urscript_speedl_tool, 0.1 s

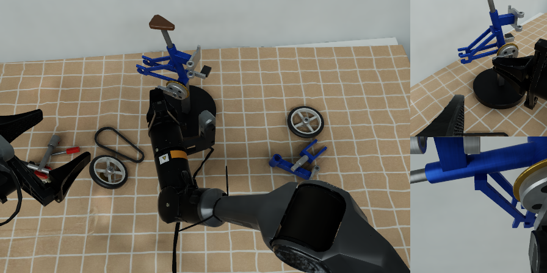R -90 640 441, -24 0 97, 0 100 0, 7. L -217 524 286, 61 28 74, 76 6 -65, 100. Camera 776, 0 88 48, 100 0 0

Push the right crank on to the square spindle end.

speedl(in_tool([0.017, 0.004, 0.023, 0.00, 0.00, 0.00]), a=5) # right
rq_move(255) # right
speedl(in_tool([0.000, 0.000, 0.000, 0.00, 0.00, 0.00]), a=5) # left
rq_move(0) # left
